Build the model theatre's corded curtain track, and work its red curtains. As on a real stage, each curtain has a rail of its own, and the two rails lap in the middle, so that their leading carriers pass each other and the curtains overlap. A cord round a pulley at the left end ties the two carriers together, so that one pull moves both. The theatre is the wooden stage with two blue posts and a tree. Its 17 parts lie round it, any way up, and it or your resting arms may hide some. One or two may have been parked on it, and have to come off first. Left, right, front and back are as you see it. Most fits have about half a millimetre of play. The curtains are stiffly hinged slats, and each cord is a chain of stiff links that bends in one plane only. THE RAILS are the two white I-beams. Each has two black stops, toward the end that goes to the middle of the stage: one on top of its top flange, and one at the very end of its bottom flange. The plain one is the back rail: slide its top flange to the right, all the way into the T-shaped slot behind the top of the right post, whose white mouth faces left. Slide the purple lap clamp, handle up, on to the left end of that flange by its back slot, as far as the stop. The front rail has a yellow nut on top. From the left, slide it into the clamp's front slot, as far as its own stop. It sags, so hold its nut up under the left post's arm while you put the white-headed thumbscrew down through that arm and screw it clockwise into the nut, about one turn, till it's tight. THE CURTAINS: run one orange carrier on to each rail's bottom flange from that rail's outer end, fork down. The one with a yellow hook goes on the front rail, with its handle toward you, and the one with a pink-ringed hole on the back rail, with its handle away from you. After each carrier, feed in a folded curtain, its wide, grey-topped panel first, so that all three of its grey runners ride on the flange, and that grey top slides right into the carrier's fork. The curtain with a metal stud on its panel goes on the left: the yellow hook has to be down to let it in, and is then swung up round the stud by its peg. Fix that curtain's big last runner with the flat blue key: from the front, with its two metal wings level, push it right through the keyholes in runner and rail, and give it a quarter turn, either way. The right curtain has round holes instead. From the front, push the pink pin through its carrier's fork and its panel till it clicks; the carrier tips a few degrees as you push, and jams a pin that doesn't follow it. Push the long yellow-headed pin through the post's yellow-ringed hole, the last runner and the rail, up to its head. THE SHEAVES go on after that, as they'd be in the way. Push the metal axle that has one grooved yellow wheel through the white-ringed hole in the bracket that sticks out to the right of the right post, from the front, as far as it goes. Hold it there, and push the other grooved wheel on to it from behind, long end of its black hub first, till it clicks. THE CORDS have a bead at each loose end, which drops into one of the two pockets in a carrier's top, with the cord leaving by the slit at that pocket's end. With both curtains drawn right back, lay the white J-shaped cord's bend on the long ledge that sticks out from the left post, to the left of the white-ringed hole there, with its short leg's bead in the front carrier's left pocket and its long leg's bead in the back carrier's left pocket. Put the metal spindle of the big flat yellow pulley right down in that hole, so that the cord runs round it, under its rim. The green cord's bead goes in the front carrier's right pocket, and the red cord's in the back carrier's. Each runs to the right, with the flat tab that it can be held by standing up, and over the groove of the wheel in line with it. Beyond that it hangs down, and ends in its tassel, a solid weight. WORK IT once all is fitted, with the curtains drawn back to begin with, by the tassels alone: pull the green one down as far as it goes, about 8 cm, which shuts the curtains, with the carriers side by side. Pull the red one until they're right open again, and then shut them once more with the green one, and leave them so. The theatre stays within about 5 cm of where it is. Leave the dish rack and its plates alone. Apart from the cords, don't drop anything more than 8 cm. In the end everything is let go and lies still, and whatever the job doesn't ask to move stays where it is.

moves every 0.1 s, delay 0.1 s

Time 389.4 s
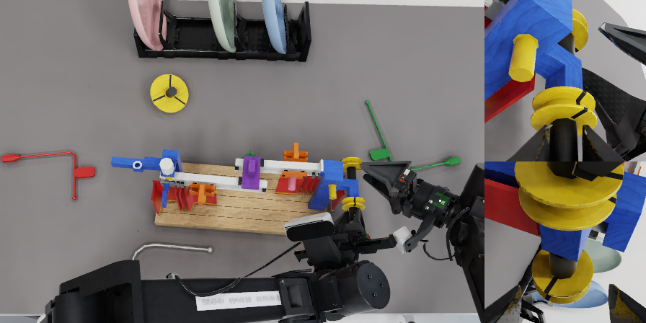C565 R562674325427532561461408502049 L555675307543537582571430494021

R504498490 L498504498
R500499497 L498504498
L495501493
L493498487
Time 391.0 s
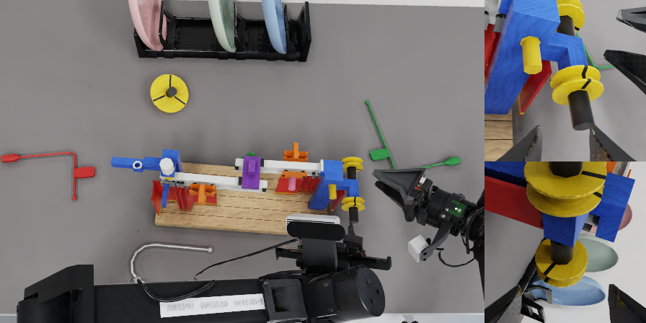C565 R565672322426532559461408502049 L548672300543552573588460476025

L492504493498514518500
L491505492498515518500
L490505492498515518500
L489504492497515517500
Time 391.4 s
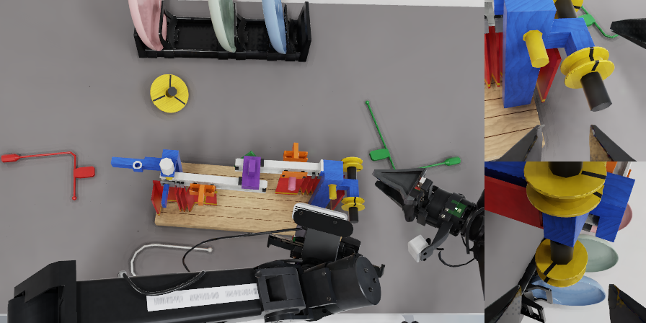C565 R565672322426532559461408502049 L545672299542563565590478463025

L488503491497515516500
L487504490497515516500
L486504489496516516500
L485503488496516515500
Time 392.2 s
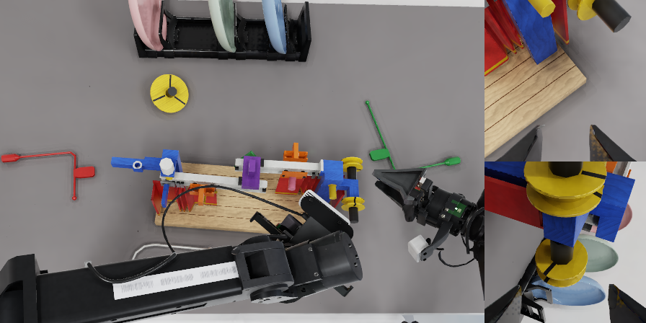C565 R565672322426532559461408502049 L534673294536582545573506432025

L481509488495517514500
L481511488495517514500
L480515488495517514500
L479518488495517514500
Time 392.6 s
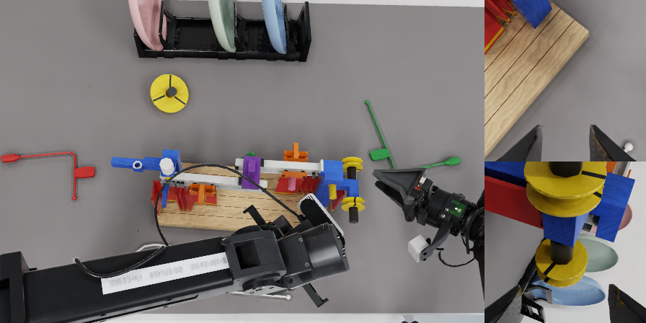C565 R565672322426532559461408502049 L527675291529589534556513418025

L478521488494517514500
L477523488494517513500
L476523487493517512500
L476523486493517512500
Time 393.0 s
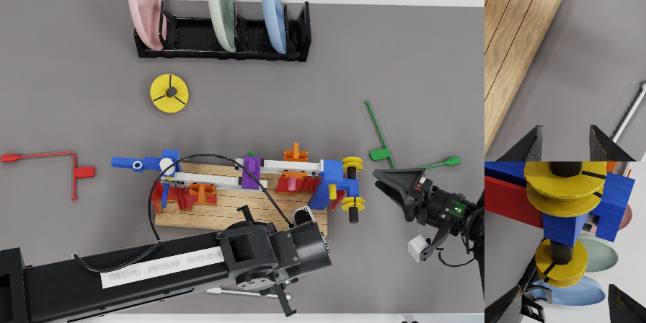C565 R565672322426532559461408502049 L519683289519595524536516408025

L476521485492517511500
L475521485491518511500
L476518485491517509500
L479516485491514508500
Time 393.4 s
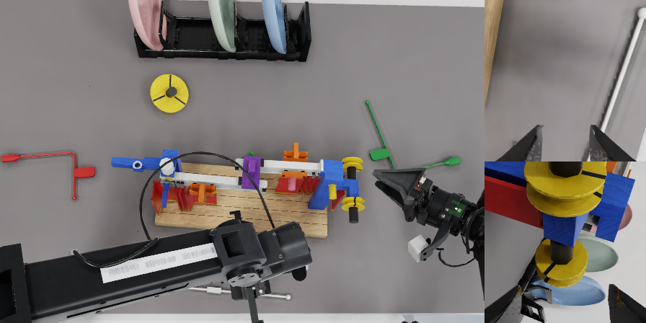C565 R565672322426532559461408502049 L510690286509599514514513402025

L483512486492512506500
L490507489494507504500
L491506490495506503500
L491506490495505502500
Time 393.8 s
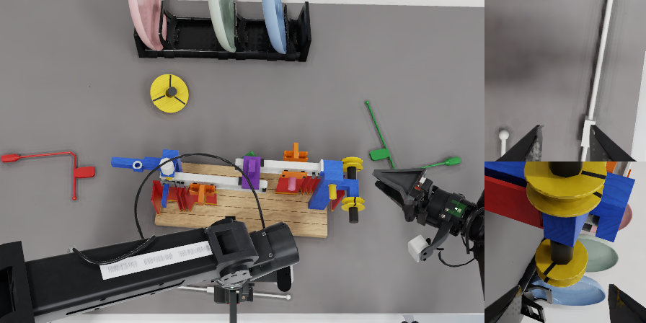C565 R565672322426532559461408502049 L504694283504600507501507400025

L490506490494505503500
L492505491495505502500
L492505490495505502500
L492505490495504502500
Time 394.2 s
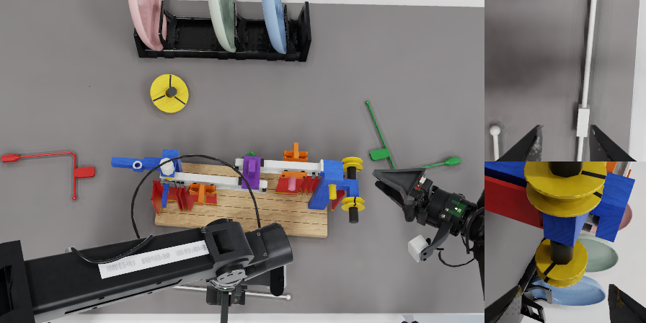C565 R565672322426532559461408502049 L501696282501600504495504400025

L493504490494504502500
L494503491495503502500
L496502492496502501500
L497502493497501501500
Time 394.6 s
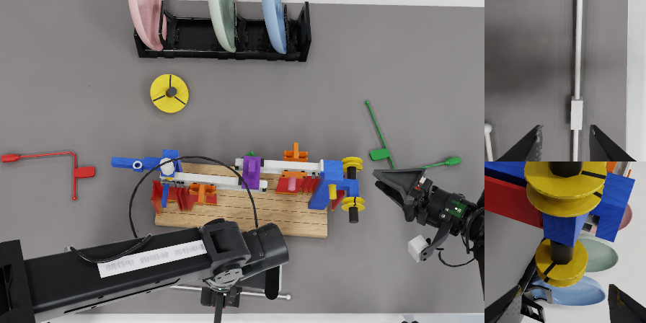C565 R565672322426532559461408502049 L500697281500600501491501400025

L498501493497500501500
L498501493497500501500
L498501493497500501500
L499501495
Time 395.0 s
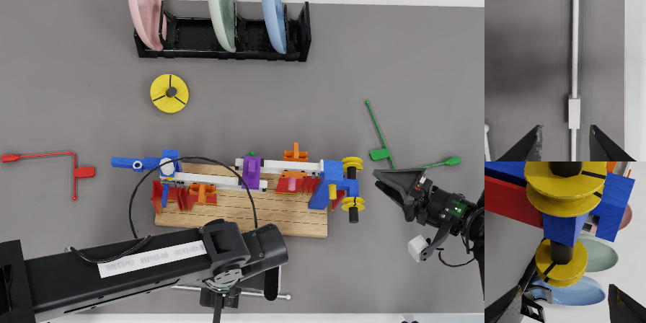C565 R565672322426532559461408502049 L499697281500600500490500400025

L499501497
L499501498
L500500499
hold
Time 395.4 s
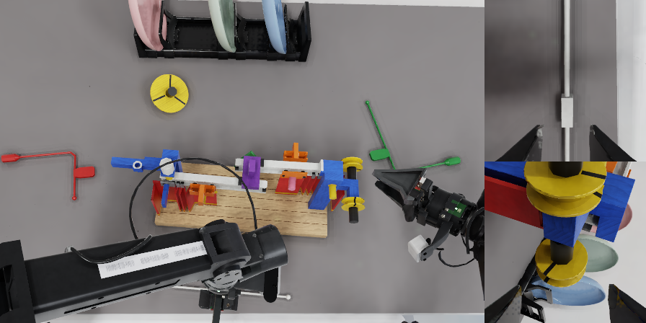C565 R565672322426532559461408502049 L499697280499600499490499401025

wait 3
L500510500
L500518499501500499500
L501521500
L503513501
L502510502
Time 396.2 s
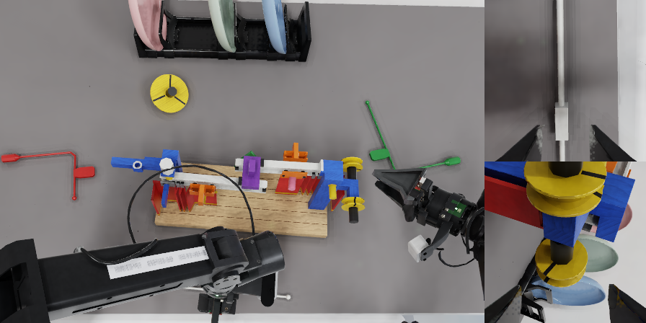C565 R565672322426532559461408502049 L499703279499600499490498401025

L500510501
L500511501
L501509502
L501508502
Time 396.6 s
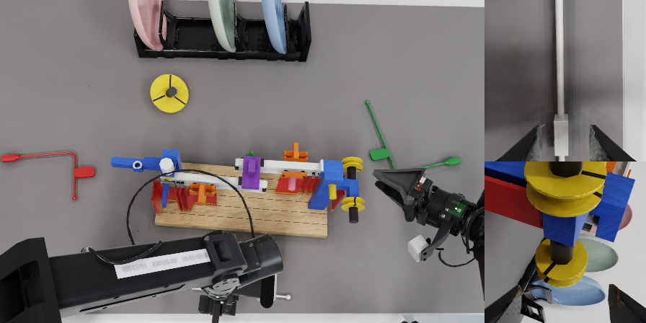C565 R565672322426532559461408502049 L499706279499600499490499401025

L500508502
L500509502
L500507502
L500504502
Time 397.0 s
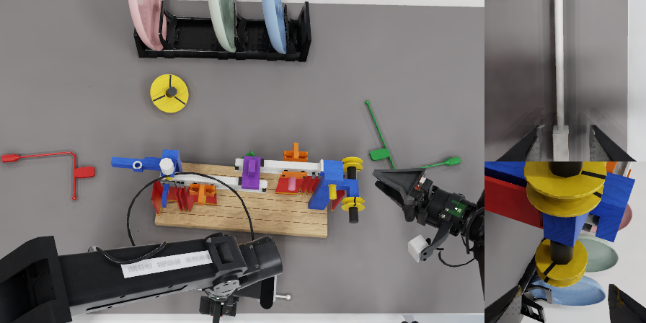C565 R565672322426532559461408502049 L499709279499600499490499401025

L499502502
L499501502
L499501502
L499501502
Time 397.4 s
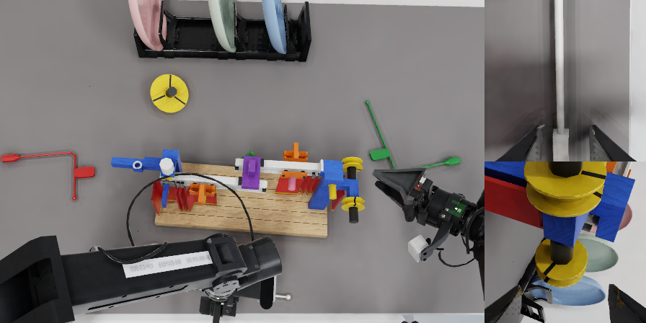C565 R565672322426532559461408502049 L499710279500600499490499401025

L499501502
hold
hold
hold
L500500501501499500475
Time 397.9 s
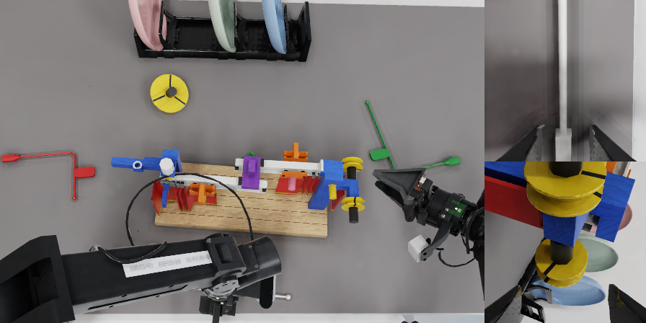C565 R565672322426532559461408502049 L499710279500600499490499400025

L500499500501499500475
L500500500501500500488
L500500500500500500493
L500500500500500500493
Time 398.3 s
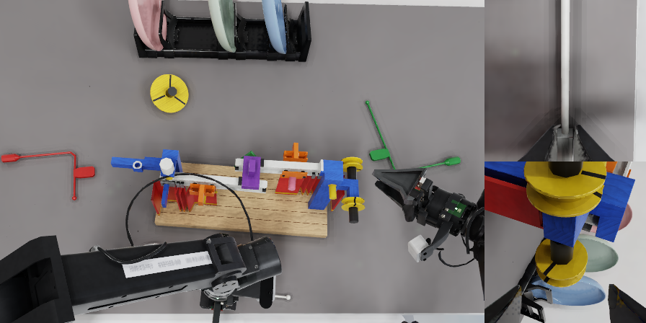C565 R565672322426532559461408502049 L499710279499600500490500400008

L500500500500500500493
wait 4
R496485506506498497495 L500488500
R493469512513496494495 L500477500
R490458513518496492491 L501466500499500499493
R489457511519496493494 L501462499498499498493
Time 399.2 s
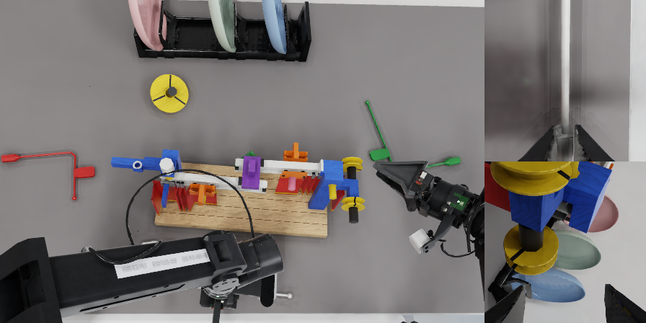C565 R563665324426529560457410490043 L499704280500600500490500400008

R488455509518496493491 L501459498495498495493
R487453507519496494494 L502456497493497492493
R484454502519496495491 L503453497491496489493
R482452498519496495494 L504451496490496486493
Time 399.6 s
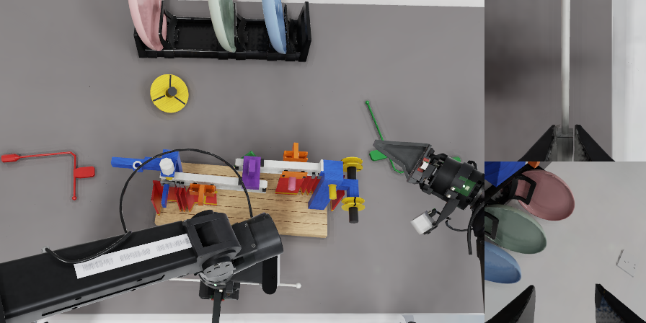C565 R558648326423520561452420465033 L500688281509600496494496400008

R478462495517494496493 L502455495490496487493
R475474493514493497500 L501459494491497488493
R478484494511495498500 L500467495493498490493
R475493491510494499500 L499468496494498490493
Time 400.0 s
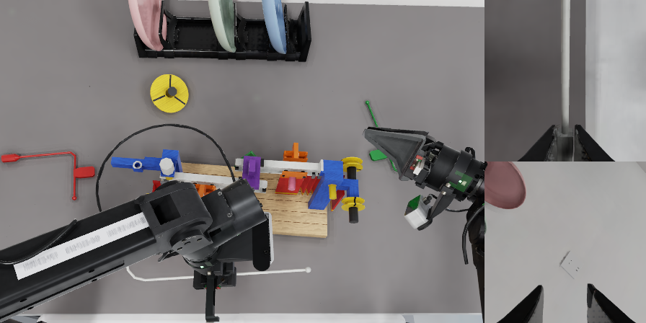C565 R549635323418511556453432444025 L501672280525596487499487401008

R470501489509492499500 L499467496494498489493
R469503488508491500500 L500466496494498489493
R470503486508491500500 L501468497494498489493
R470503483509492501500 L501471498493498489493
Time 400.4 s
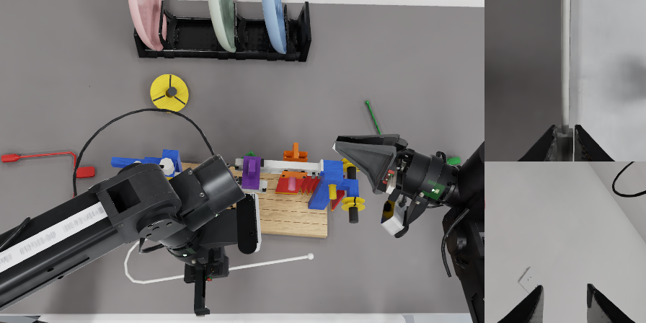C565 R537636318411506546461438432025 L500660280538591483501481402008

R470504481509492501500 L501471499493498489493
R482501489506495501500 L502480498496499492493
R484501486506495502500 L503481499496498492493
R479502480507493503500 L504478502495497491493
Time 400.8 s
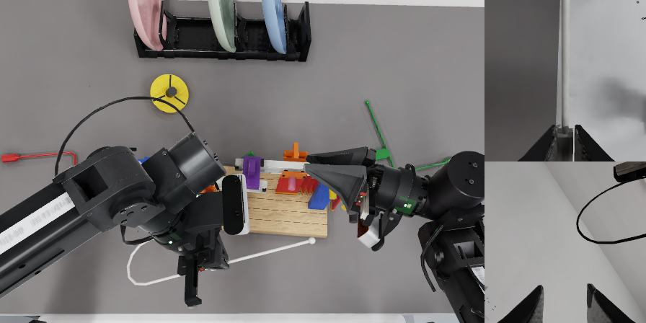C565 R528637310406502535470444423025 L500652281548585479502475403008

R474502474508491503500 L504473503494496489493
R484499485506496503500 L503481500496498492493
R487499484506496503500 L503482501495498492493
R484501477506494504500 L504479504495497490493
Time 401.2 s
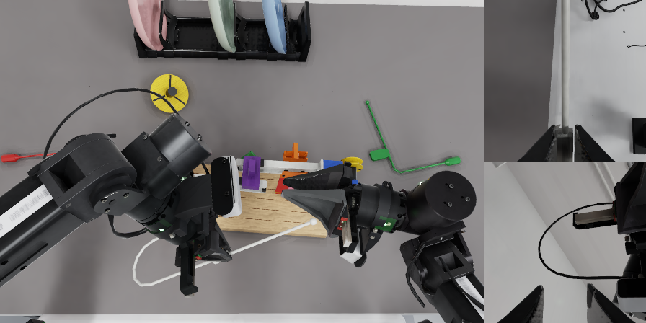C565 R520639302403497524481449416025 L500645282557579477504469405008

R481501472507492505500 L504476505495497489493
R488499482505496504500 L504481502496499491493
R492497486505497504500 L504482502497499492493
R494498486504497504500 L503483502497499493493
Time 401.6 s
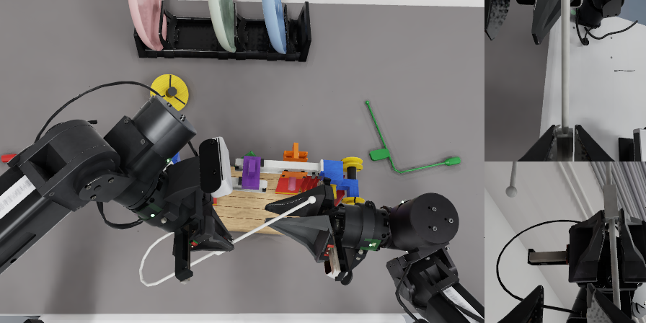C565 R514640292401491513492454411025 L501640285565572476505464407008

R494499485503497504500 L502483502498499493493
R495498488503498503500 L502486501498499494493
R496498491502499503500 L502488501499500494493
R497499494502500503500 L502489501499500495493
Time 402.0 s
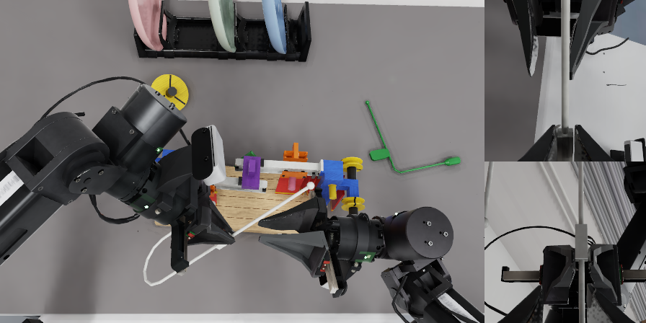C565 R512640287401488507499457410025 L501636286570567475505461408008

R498499495502500502500 L502489501499500495493
R498498495502500502500 L502489500499500495493
R498499495502500502500 L502490500499500495493
R498500495502500502500 L502490501500500495493
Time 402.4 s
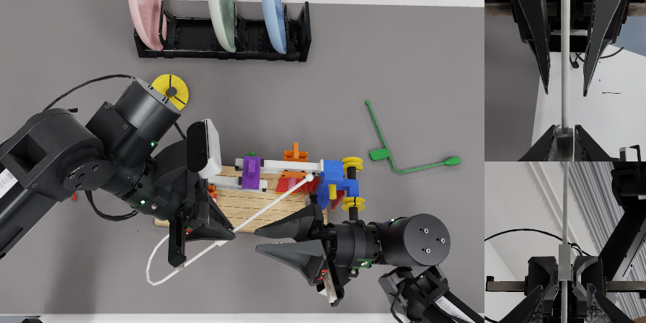C565 R511640284401486503503458409025 L501634287572564475505459409008

R499499498 L502491500500500496493
L502493499
R500498502 L502494499
R500499502 L502495499
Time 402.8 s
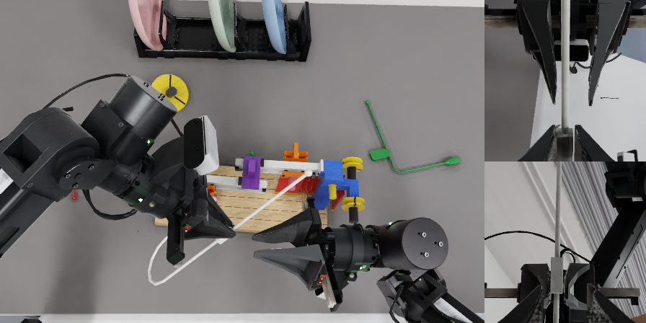C565 R510640282401486502504459409025 L501633287574563475505458409008

R500499502 L501495499
L501495499
L501496500
L501498500
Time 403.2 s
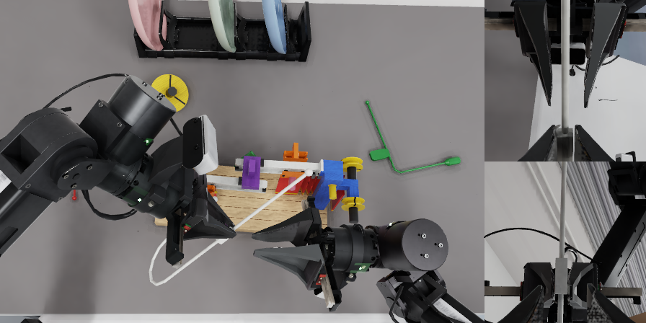C565 R510640283401485503503460408025 L501632287574562475504458409008

hold
hold
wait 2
R492498501
R485496502
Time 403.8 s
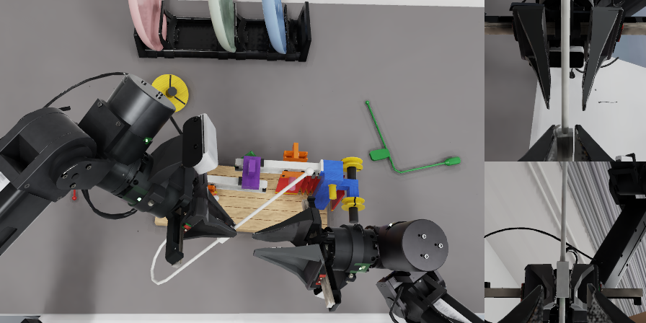C565 R510640283401485503503460408025 L501631287575561475504459409008

R484495503499500500500
R487495503
R489496503
R491496502
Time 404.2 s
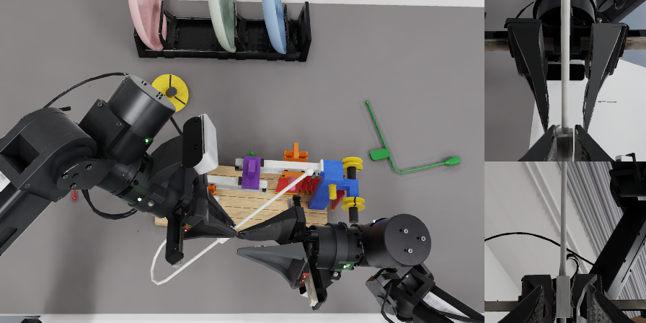C565 R504639283401485503504459409025 L501631287575561475504459409008

R493497502
R493497501
R492497501
R492496501
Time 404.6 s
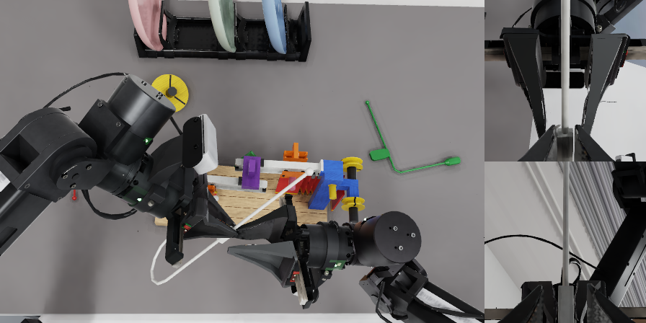C565 R502639283401485503503459409025 L501631287575561475504459409008

R495496502
R498497502
R499498501
R499498500
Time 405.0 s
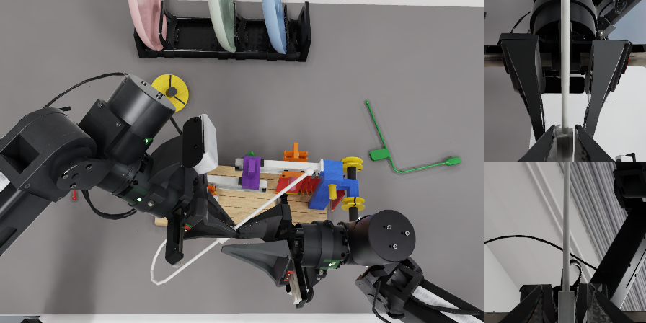C565 R500638283401485503503459409025 L501631287575561475504459409008

R499498500
R500498501
hold
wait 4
R500500499500500500476
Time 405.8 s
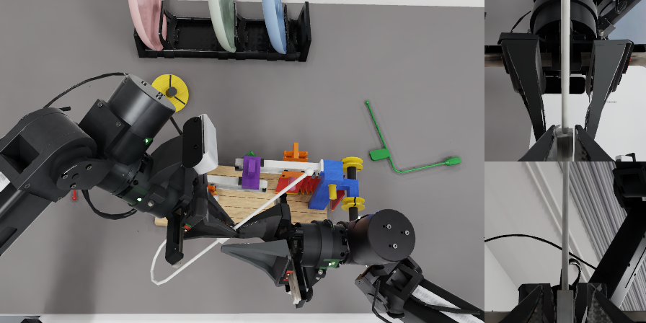C565 R500638283401485503503459409025 L501631287575561475504459409008

R500500500500500500476
R500500500500500500489
R500500500500500500493
R500499500500500501493
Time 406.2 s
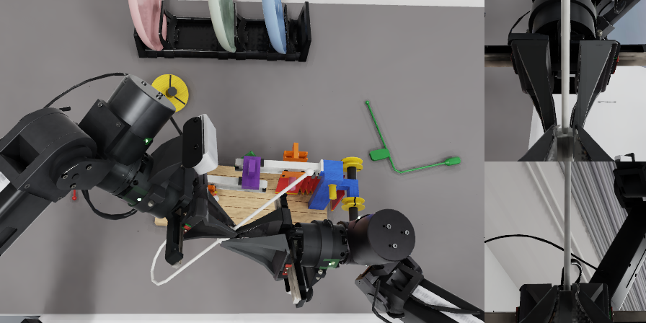C565 R500638283401485503503459409008 L501631287575561475504459409008

R500499499500500500493
hold
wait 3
L500500501500500501514
L500500501500500501514
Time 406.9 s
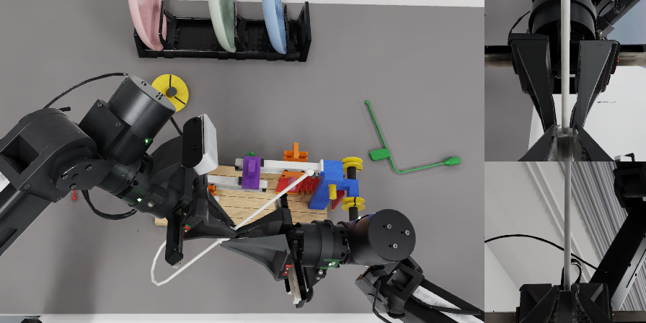C565 R500638283401485503503459409008 L501631286575561475503459409009

L500501500500500501511
L499500499
hold
hold
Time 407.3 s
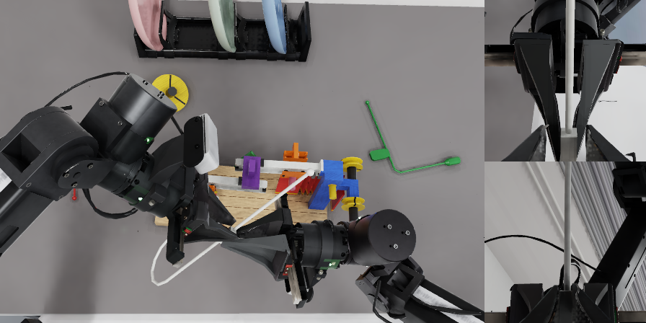C565 R500638283401485503503459409008 L501631287575562475504459409021

hold
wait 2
L494494502
L488489504
L479484507500498500500
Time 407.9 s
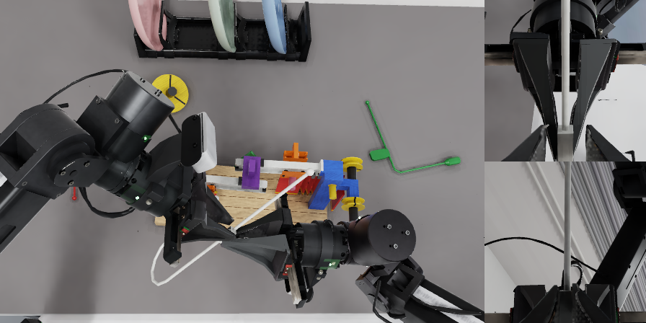C565 R500638283401485503503459409008 L500630287574562476504459409021

L473483509500496501500
R495498509493501498493 L473489511502491503507
R490495518486503495493 L477497512502486506507
R488496522482505492493 L479500516504482507508
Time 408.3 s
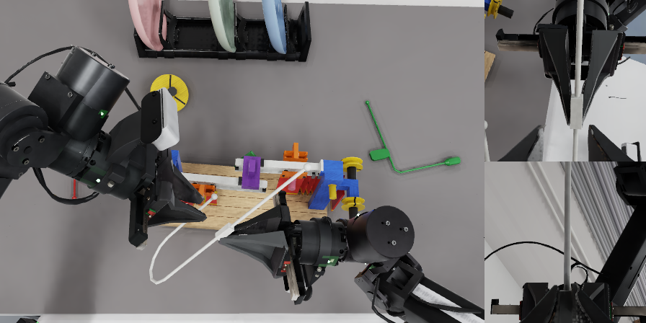C565 R499636285401487505502455411008 L490624291575565484513462408025

R489499522480505491493 L480500517504480507505
R491501520480505491493 L480499518504479505507
R492502519480505491493 L479498519504479504506
R493501517480506491493 L479496519504478503508
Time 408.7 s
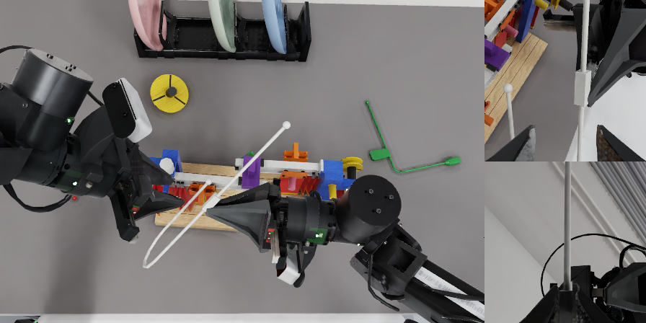C565 R495633293401498513491436423008 L483624296570571506538470412034

R494502516480506491493 L479495518504478502505
R496503515480506491493 L478494518504478501507
R497503514480507491493 L477493517504478500505
R499503512480507491493 L486496511503486500500
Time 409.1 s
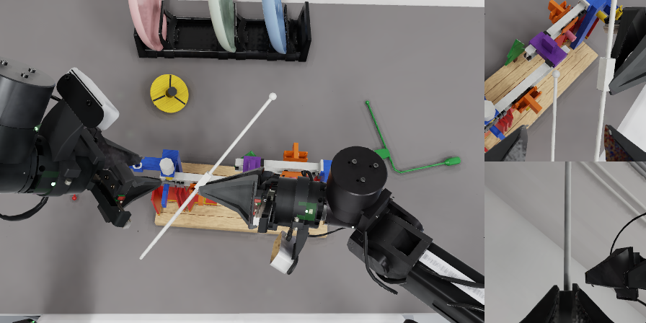C565 R492632300403513520477422442008 L475621302563572528561477424043

R500504511480507491493 L495499506501494500500
R502505509480508491493 L499500504
R504505508481508491493 L500500503
R506505506481509491493
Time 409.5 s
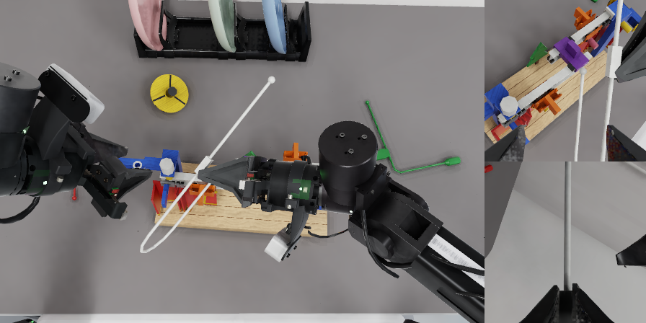C565 R492631304408529526463414464008 L472621303560572535567478429044

R507506504481509491493
R508506503481509491493
R509507502482510491493
R508507503481510492493
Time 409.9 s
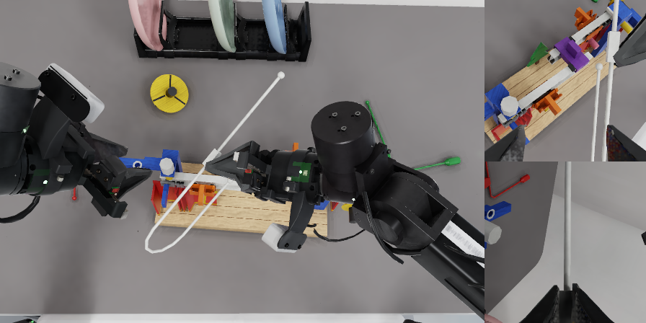C565 R495630307415544529451414487008 L472621304560572535567478429044

R506507504481510493493
R504508505481510495493
R503508505481511495493
R501507507480511496493
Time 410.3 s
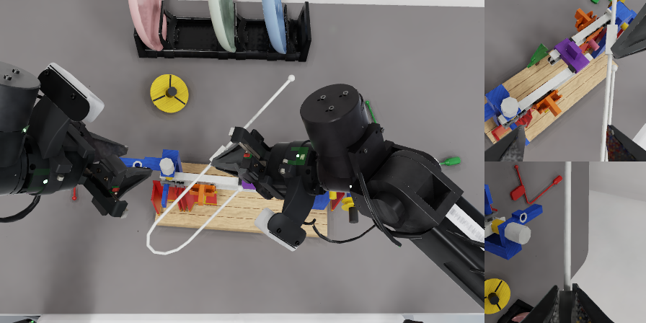C565 R496631309423557529444418513008 L472621304560572535567478429044

R500507508480511497493
R498508508480511498493
R497508509480511499493
R496509510481512500493
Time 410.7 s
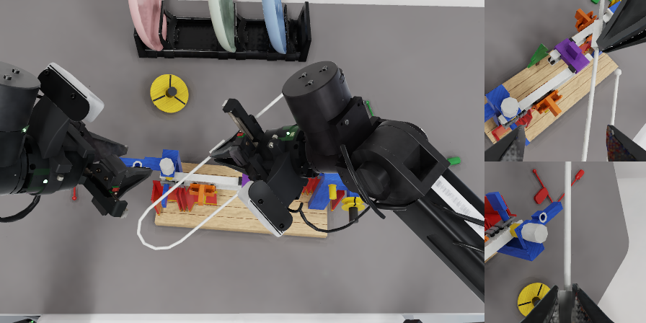C565 R495632313429566525445426538008 L472621304560572535567478429044

R496510510481512500493
R495510510481512500493
R495510511481512501493
R495511510481512501493
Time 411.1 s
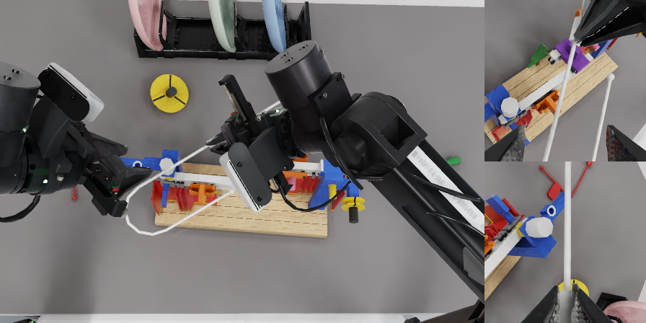C565 R494635319434572522452437561008 L472621304560572535567478429044

R495511509481512501493
R494511508481513501493
R495512509481513500493
R495512509481513500493
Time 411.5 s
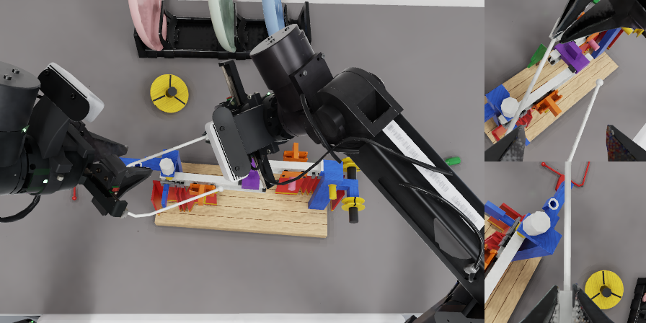C565 R492638324438576518465452580008 L472621304560572535567478429044

R496513509481513500493
R496514508481513500493
R496515508482513500493
R497515508482514500493
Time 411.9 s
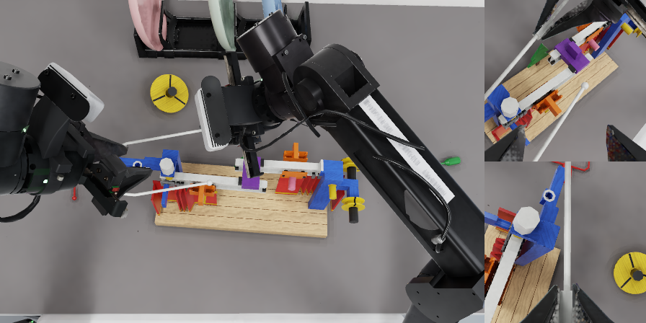C565 R491642329441580513480470593008 L472621304560572535567478429044

R497515508482514500493
R497517507483514500493
R497519506483513500493
R497522505486510500493
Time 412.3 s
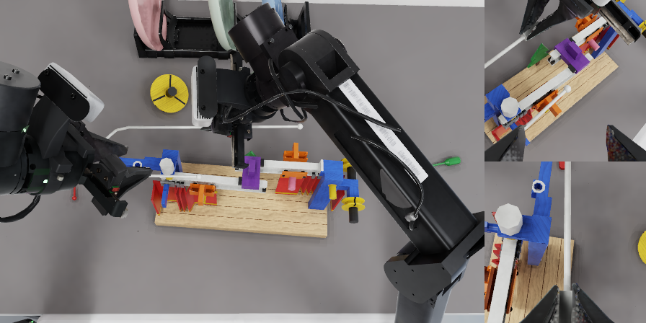C565 R491647334445583508498489599008 L472621304560572535567478429044

R498524504489508500493
R497525501493504501493
R496525501496501501493
R496514500
